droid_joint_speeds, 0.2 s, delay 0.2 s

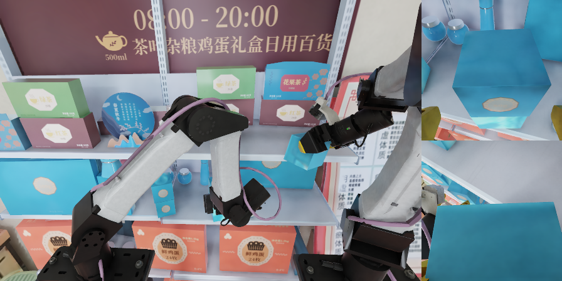R joints -21 77 47 -40 -42 -46, 291 -246 368, 48 53 -70, 59 -78 -19, 69. L joints -58 144 56 28 -60 -54, 324 -2 147, 87 24 -43, 25 -97 -2, 93. Camera -246 0 670, 88 6 -47, 5 -100 -2

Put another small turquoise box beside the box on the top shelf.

[0.20, 0.86, 0.82, 0.27, 0.14, 0.02, 0.70, 0.00, 0.00, 0.00, 0.00, 0.00, 0.00, 0.00]
